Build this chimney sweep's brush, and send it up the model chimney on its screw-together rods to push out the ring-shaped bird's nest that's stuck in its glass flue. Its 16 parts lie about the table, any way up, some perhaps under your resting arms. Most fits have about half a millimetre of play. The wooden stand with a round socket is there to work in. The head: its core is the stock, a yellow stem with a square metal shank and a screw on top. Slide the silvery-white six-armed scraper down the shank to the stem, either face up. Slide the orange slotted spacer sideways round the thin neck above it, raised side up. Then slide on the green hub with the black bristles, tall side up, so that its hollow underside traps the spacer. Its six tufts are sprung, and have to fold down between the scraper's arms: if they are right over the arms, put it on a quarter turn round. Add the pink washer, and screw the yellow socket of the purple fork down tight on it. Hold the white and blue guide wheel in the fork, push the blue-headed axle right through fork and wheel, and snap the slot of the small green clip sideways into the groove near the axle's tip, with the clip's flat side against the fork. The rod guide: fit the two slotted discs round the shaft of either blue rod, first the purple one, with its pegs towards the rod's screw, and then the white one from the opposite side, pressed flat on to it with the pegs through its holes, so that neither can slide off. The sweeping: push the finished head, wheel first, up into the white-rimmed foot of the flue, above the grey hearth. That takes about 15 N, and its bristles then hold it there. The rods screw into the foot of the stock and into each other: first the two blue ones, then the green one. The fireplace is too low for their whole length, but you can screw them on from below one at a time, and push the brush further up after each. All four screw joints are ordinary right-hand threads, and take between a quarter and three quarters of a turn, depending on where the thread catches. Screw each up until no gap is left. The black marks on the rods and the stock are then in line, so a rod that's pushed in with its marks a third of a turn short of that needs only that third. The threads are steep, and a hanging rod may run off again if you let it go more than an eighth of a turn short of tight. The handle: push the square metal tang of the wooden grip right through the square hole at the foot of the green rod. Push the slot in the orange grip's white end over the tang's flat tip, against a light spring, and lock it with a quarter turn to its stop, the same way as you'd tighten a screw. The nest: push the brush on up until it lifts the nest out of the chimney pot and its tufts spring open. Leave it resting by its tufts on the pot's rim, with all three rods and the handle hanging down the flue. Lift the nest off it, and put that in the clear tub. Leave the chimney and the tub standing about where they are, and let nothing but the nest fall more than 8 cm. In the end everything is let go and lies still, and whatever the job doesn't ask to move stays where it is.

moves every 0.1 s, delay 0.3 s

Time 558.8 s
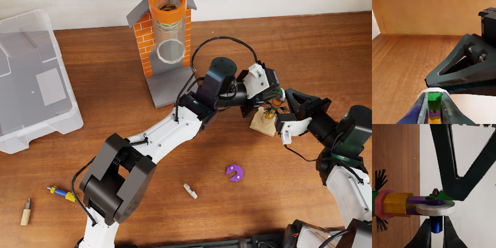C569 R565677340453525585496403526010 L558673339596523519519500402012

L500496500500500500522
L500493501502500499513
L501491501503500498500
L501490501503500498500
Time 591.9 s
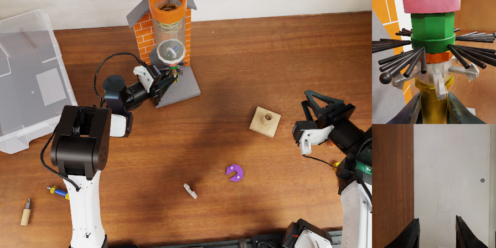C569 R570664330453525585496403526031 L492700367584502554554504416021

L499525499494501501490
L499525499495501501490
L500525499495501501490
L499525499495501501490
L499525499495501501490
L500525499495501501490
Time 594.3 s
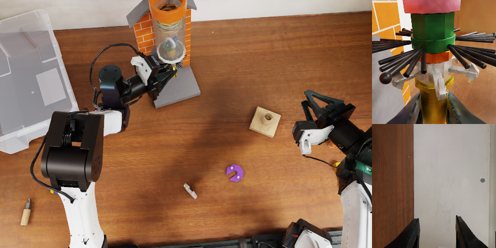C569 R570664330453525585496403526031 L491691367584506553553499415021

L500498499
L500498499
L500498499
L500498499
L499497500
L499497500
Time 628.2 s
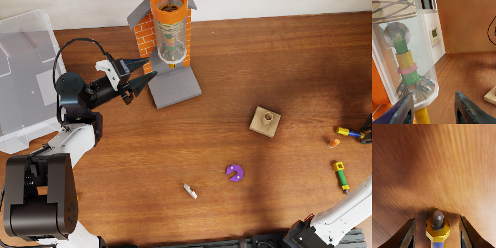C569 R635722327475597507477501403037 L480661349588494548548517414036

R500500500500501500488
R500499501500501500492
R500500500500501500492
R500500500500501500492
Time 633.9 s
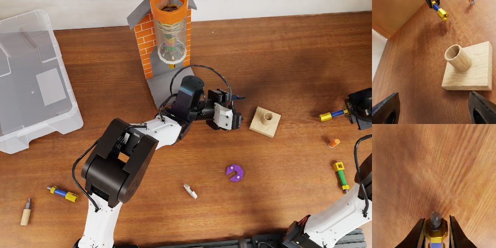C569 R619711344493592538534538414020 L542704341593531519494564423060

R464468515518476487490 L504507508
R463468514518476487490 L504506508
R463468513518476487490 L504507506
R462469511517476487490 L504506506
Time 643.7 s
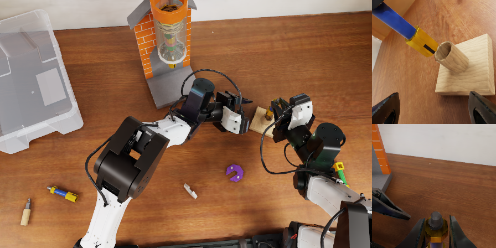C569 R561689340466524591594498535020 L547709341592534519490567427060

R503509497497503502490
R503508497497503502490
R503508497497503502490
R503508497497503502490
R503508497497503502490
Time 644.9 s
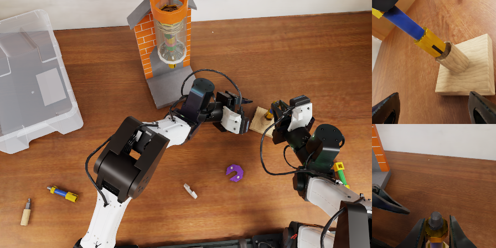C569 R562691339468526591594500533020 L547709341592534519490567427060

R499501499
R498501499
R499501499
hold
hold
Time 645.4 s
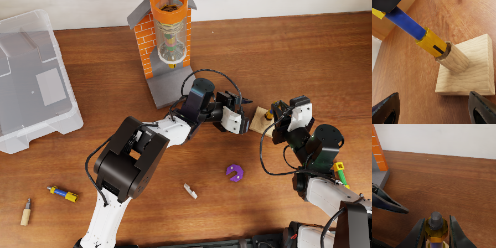C569 R562691339468526591595500533020 L547709341592534519490567427060

hold
R500501499
R500503500
R499504500
R499506500
R499506499
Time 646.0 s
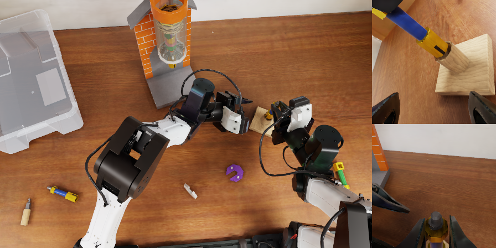C569 R562691339469526591595500533020 L547709341592534519490567427060

R500504500
R500503500
R500503500
R500503500
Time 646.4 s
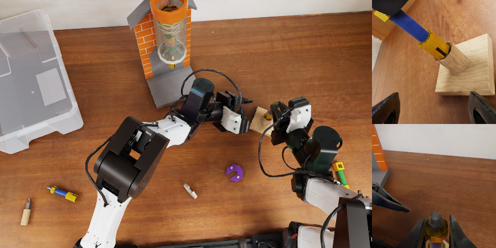C569 R561692339469526591595500532020 L547709341592534519490567427060

R500503500
R500503500
R500503500
R500503500
R500502500
R500502500
R500502500
R500502500
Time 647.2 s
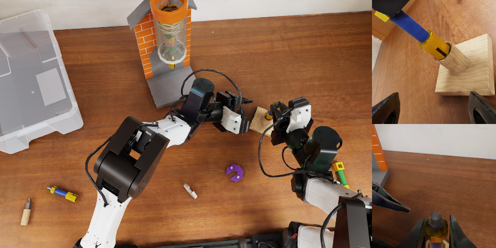C569 R561692339469525592595500532020 L547709341592534519490567427060

R500504500
R500505500
R500507499
R500508498
R500508498
R500507498
R500507498497500500490
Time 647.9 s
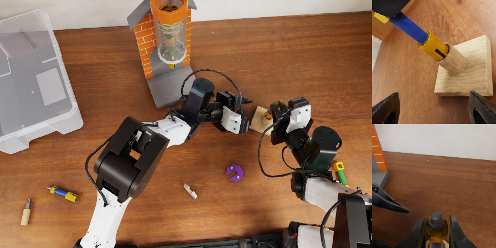C569 R561692339469524592595500532020 L547709341592534519490567427060

R500507498
R500507498
R500507498
R500507498
R500507498
R500506498
R500506498
R500506499
R500506499
R500506498
R500505499498502500490
R500505499498505500490
R500504499497507501490
R501504498497509501490
R502504498498502501490
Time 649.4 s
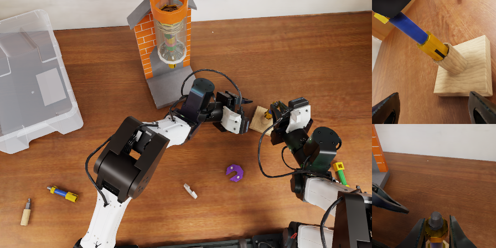C569 R561692339469524592595499532020 L547709341592534519490567427060

R502504497498496501490
R500504497498491501490
R499502498499488500490
R497497500501492499490
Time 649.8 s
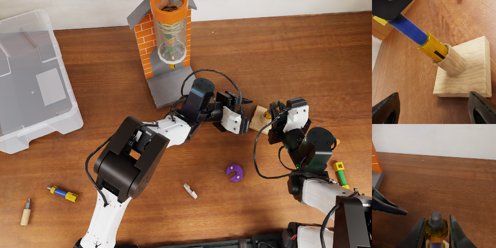C569 R561693339474525593596499527020 L547709341592534519490567427060

R497496500502498499490
R498496500
R500496500
R499496500
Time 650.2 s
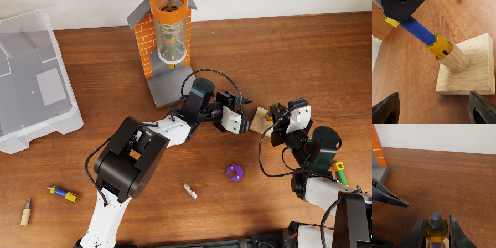C569 R562694339468527591595501533020 L547709341592534519490567427060

R499496500
R499496500
R499496500
R499496500
R499496500
R499496500
R499496500
R499496500
R499496500
R499496500
R499499501
R500501501
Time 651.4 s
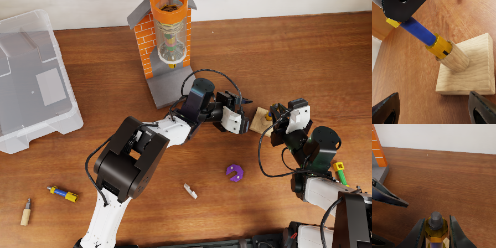C569 R562694339469527591595501532020 L547709341592534519490567427060

R500503502
R500505503
R500503502
R500502502
hold
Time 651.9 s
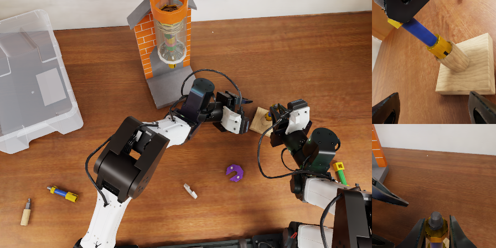C569 R562695338469526591595500532020 L547709341592534519490567427060

hold
R500499502
hold
R500499502
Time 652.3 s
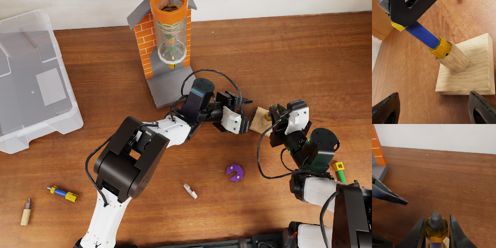C569 R562696339469527591595501532020 L547709341592534519490567427060

R500499502
R500499502
R500499502
R500499502
R500499502
R500498502
R502498504
R504499506
R506499508
R507499509
R506499509
R506499508
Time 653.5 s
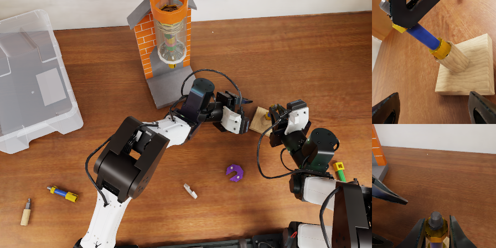C569 R561696339469526591595500532020 L547709341592534519490567427060

R506499507
R506499507
R506499506
R506499506
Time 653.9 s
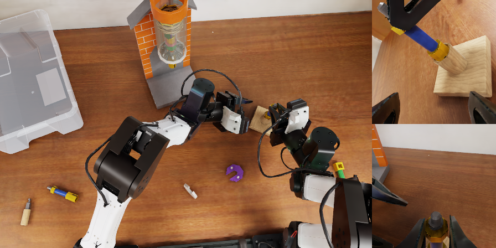C569 R561696339467526591594501533020 L547709341592534518490567427060

R506499507
R506499506
R506499506
R506499506
R506499506
R506499506
R506499506
R506499506
R506499506
R505499505
R505499503
R505499502
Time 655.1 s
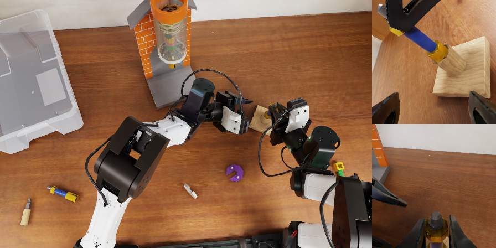C569 R561696340466526591594501534020 L547709341592534518490567427060

R505499502
R505499502
R505499502
R505499502
R504499502
R504499502
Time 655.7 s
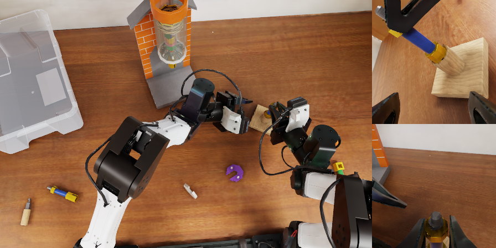C569 R561696340466526590594502535020 L547709341592534518490567427060

R504499502
R504499502
R504499502
R504499502
R504499502
R504499501
R504499501
R503499501
R503499501500502499532
R503499501500502499532
R500498500500500500518
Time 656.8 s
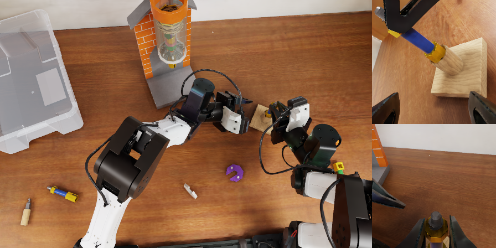C569 R562696341466526590594501535020 L547709341592534518490567427060

R494497498501497501500
R491496497501496502500
R490496497501495502500
R490496497501495502500
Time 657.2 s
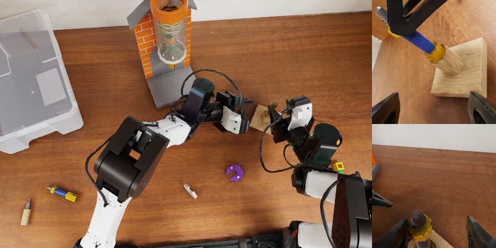C569 R565697342472528592596500529050 L547709341592534518490567427060

R490496497501495502500
R490496497501495502500
R490496497501495502500
R490495497502495502500
R491495498502496502500
R491496497501496502500
R491496497501496502500
R491496498501496502500
R491496498501496502500
R491496498501496502500
R491496498501496502500
R491496498501496502500
R492496498501496502500
R494496498501497501500
R496497498
R497498499
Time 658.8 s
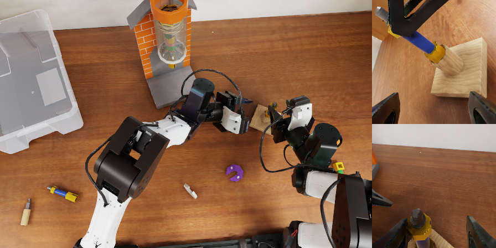C569 R565697341471528591595500531050 L547709341592534518490567427060

R497499499
R497500499
R497499499
R497500499
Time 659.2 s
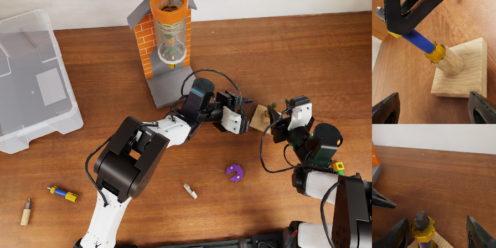C569 R564696341470527591595500531050 L547709341592534518490567427060

R497499499
R497499499
R497499499
R497499499
R497499499
R497499499
R498500499
R498501499
R499501499
hold
R502499491 L488498505500498500500
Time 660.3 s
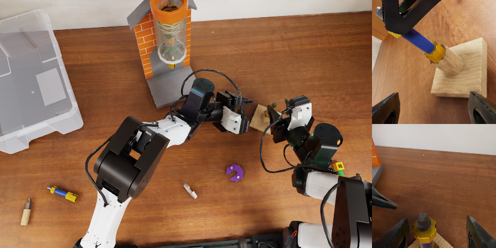C569 R564696341469527591595500532050 L547709341592534518490567427060

R505497484 L476495510500496500500
R506496478 L464493513500494500500
R508502474 L453489516500491500500
R508505474497500499500 L452480516502491499500
R506507481497500499500 L468475511504494498500
R504509490495500496500 L469475509505495498500
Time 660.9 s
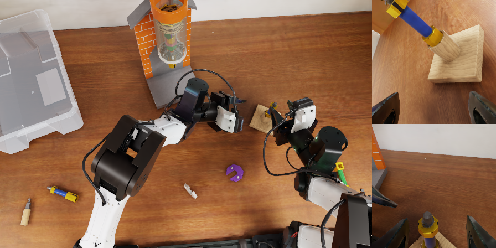C569 R565692337469525592595500532050 L539713344591536522493564423060

R503516495491500494500 L464478507504494499500
R505514500491500491500 L455479508503492499500
R506502506497500491500 L464479508504493499500
R507499508497501489516 L465479505504494499500
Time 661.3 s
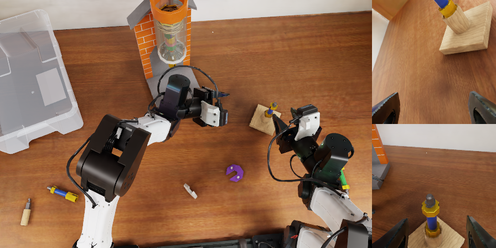C569 R566694332468531590594502533050 L530709347589536528498564423060

R506503507494501488516 L462481502504494499500
R505505507493500486507 L455481503504492499500
R506501507497500488500 L465481504504493499500
R506501505496500488500 L465482501504494499500
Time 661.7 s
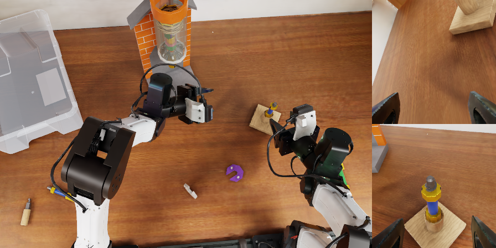C569 R566698332469544584594501534065 L517707349586536535505564423060

R505504503493499487500 L462482498504493500500
R505504503492498485500 L456483497503492500500
R505501501491496483500 L453481497504491500500
R505502497489495481500 L454483495504491500500
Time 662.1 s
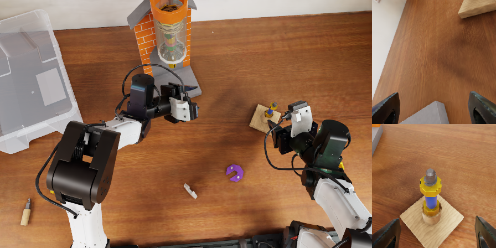C569 R566700332471553580593496536065 L506705351584536542510564424060

R506499500494496484500 L468487495503494500500
R506496499495494483500 L475488495503495500500
R505498493491493482500 L478488493503496500500
R499498491490488481500 L481488494503497500500
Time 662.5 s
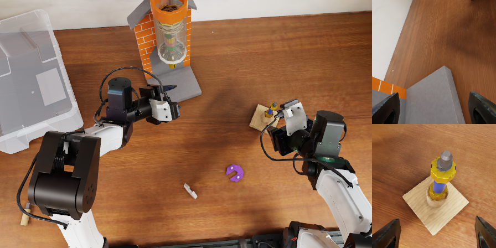C569 R565702330475568569590491542065 L492703350579536550518565426060

R495497494493485481500 L487488496504498500500
R490499495495481482500 L494490496504499500500
R487503494495479483500 L496492496503500500500
R485506493494478484500 L495491497
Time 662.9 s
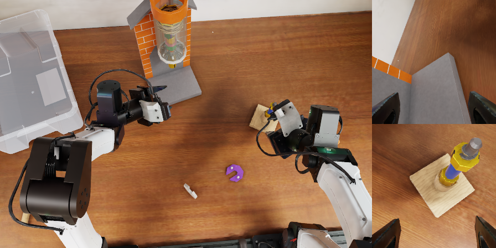C569 R563703326478580557584485553065 L487702349577536554521565427060

R484507493494477484500 L495491497
R484506493495477485500 L495491497
R485506492495477485500 L495491497
R486506491495476486500 L495491498
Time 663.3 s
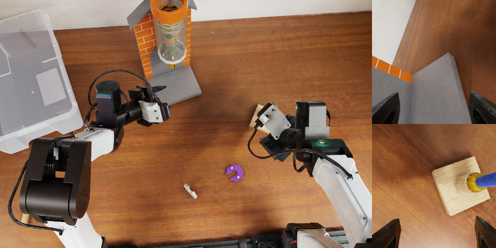C569 R557703322478586546567479571065 L487702349577535554521565427060

R486506490495476486500 L495491498
R487505490496476486500 L495491498
R487505490496475487500 L495491497
R488504489496475487500 L495491497
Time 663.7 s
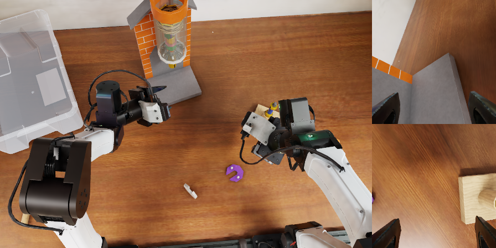C569 R550704318479592534545478587065 L487702349577535554521565427060

R489504489495475487500 L496493497
R489504488496475487500 L496495497
R490504489496475488500 L496496497
R491503487496474488500 L496496497
